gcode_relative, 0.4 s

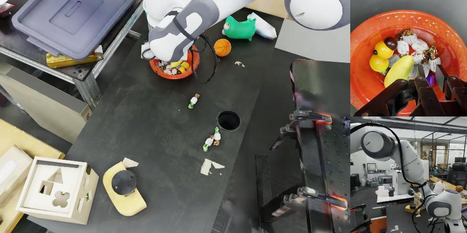R 572 -388 49, 0 -9 -100, 100 1 0, 22. Camera 503 243 868, 2 -45 -89, -100 -7 1

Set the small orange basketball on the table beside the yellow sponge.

G91 G1 X-7.8 Y-2.8 Z20.3 A0.1 B0.1 C0.1 S21.9
